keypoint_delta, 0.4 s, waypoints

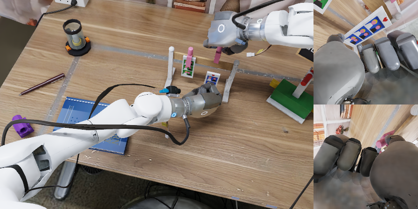R 183 687 606, 19 86 48, 86 9 -51, 14, tips -40 -153 232, -38 -173 231, -11 -138 135, 9 -142 131, 21 -151 119. L 165 837 562, 23 28 93, 97 -4 -23, 36, tips -55 149 229, -55 196 230, -18 148 133, 0 151 127, 13 162 117. Camera 903, 0 86 52, 100 0 0

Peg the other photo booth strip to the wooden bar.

R500500500511501493488499507t500500500i500500500m500500500r500500500 L508497517468497508538494492t500500500m500500500l500500500
